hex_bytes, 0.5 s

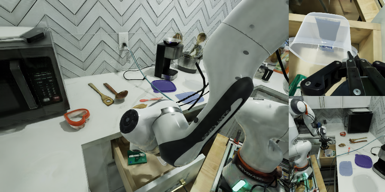R 138 539 378, 50 82 30, 55 -3 -83, 5. Camera 468, 3 54 84, 100 -5 0

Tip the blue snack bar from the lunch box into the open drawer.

7CC7F87DE7E39307E7FF4
